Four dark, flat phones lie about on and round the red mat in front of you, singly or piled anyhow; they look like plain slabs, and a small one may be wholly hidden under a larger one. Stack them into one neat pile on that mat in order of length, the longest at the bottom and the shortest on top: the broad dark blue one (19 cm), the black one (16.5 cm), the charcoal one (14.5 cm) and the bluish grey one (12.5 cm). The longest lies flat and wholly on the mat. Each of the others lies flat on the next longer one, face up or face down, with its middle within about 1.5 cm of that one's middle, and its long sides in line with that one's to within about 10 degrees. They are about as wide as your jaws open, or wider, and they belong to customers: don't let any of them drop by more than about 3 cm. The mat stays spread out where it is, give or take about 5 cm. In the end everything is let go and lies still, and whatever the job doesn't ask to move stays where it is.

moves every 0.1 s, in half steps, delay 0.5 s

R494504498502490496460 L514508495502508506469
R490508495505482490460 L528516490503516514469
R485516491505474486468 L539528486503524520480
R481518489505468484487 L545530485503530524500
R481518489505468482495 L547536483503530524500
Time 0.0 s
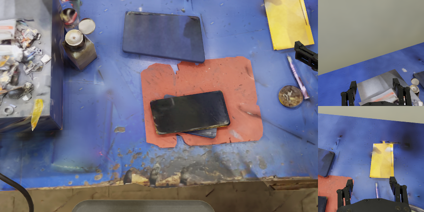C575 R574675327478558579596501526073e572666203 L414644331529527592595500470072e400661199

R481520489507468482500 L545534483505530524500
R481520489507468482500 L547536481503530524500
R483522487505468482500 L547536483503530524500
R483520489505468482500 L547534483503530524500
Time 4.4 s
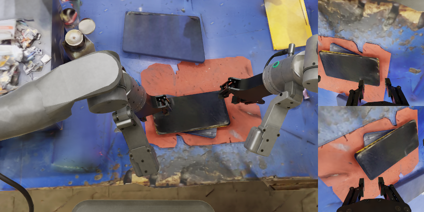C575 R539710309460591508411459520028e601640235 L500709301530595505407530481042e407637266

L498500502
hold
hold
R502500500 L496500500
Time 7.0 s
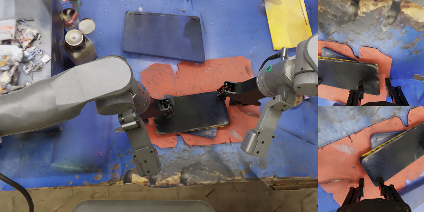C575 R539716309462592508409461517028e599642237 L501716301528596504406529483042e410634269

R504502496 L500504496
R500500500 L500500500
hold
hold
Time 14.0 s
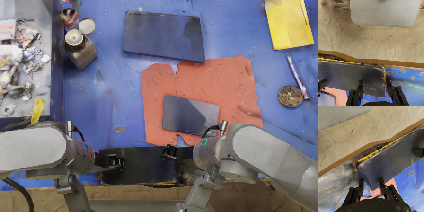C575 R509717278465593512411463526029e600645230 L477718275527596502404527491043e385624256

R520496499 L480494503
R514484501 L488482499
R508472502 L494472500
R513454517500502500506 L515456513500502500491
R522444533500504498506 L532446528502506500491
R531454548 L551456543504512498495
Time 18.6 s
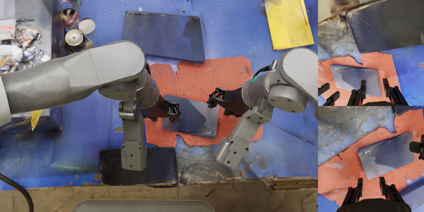C575 R535714304473595512411470535033e605632240 L505715300529596494406529517034e415626275

R498512498 L502508500
R498512498 L502508500
R498512498 L502508500
R498510496 L502506502
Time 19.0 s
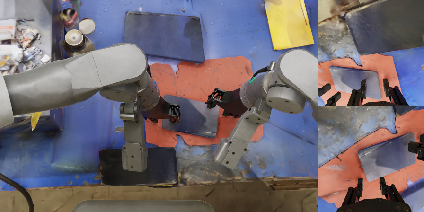C575 R534715304473595512411470535033e604632241 L506716300529596494406529517034e416626275

R500508496 L500502502
R500506496 L498496502
R500504496 L496490502
R500500500 L500500500
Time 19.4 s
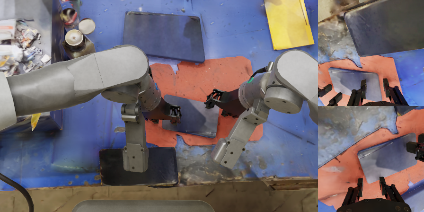C575 R534717305473595512411470535033e604633241 L506718300528596494406529517034e416627275

L500500500
hold
hold
hold
hold
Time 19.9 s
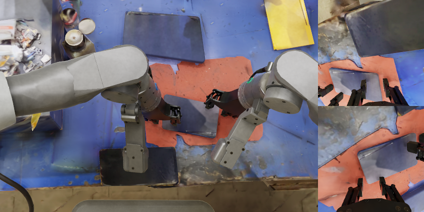C575 R534717305473595512411470535033e603633241 L506717299529596494406529517034e416627275

hold
hold
R492500496 L508498504
R482498493 L518498507
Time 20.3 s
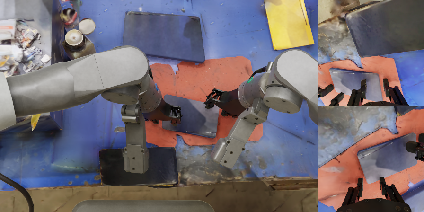C575 R534717305473595512411470535033e603633241 L506717299529596494406529517034e416627275

R482498495 L516498505
R490502495 L508500504
R484498495 L514496499
R478494495 L518492497
R476494495 L520490495
R478492495 L518488497
R478488495502496506500 L518484497
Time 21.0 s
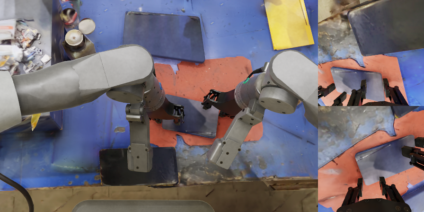C575 R533717304474596512411471535033e603634242 L508717300528596494406529516034e418627276

R480478497502498506500 L518476497
R480470497 L520468497498502494500
R480476499 L520474497500502494500
R480486501500498506500 L518484497
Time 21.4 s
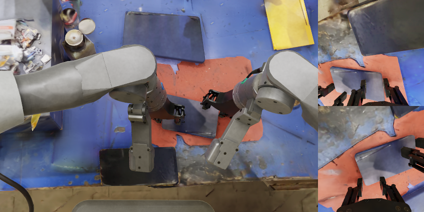C575 R532717304475596512411473536034e602634242 L508718300526596495405527516035e419627276

R480490499500498506500 L518488493
R480492499 L518490495
R480492499 L518490495
R480492499 L518490495
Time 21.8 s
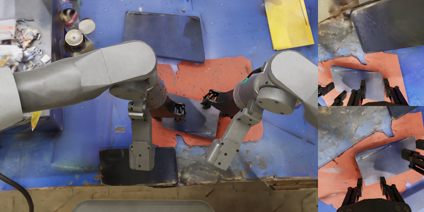C575 R532714304475596512411473536035e603633242 L508715300526596494405527516035e418626276

R480492499 L518490495
R480492499 L518490495
R491490484500494506500 L531488478498498496500
R500488468500488506500 L542486462498494496500
R513490453500486504500 L555484441500492494500
R519490447500484504500 L560484431500488494500
R508492460500488504500 L549486445498494494500
R508494460500488504500 L549488447498496494500
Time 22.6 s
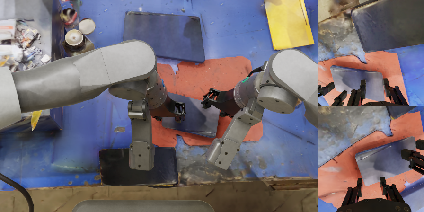C575 R532714303475596512411472535035e604633241 L508714300526596495405527515035e418626276

R511494451500486506500 L553490445500490496500
R510498457498490506500 L549490449500494494500
R504502462498490506500 L544496455500496494500
R500502464500488506500 L540500460500494496500e528498506
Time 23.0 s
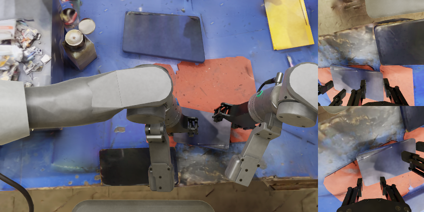C575 R538713296475596510408473528035e609628236 L515713291526596497404527507035e421628276

R500504462498490506500 L542500458500496496500e531494508
R496502468498492506500 L536496472502498494500
R489498479498494506500 L527494482502500494500
R487502481498496506500 L525496485502500494500
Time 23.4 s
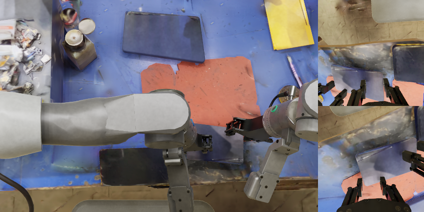C575 R544713289474596508406473521035e613624230 L521713282527596499404527500035e425631275

R487504483498496506500 L525500487502498496500
R487504481498494504500 L525500485e518496505
R485504483500496506500 L523500489e516492505
R483502485500496506500 L522498495502500494500
